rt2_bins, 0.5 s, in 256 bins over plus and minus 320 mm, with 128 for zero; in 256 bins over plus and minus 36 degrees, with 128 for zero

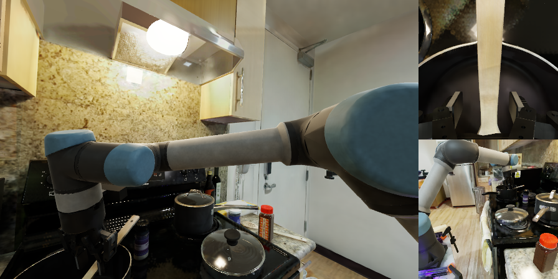R 527 568 153, 15 -17 -97, -76 -65 0, 50. Camera 69 591 441, 81 -59 1, -59 -80 4

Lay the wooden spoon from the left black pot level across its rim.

0 128 128 128 128 128 128 106
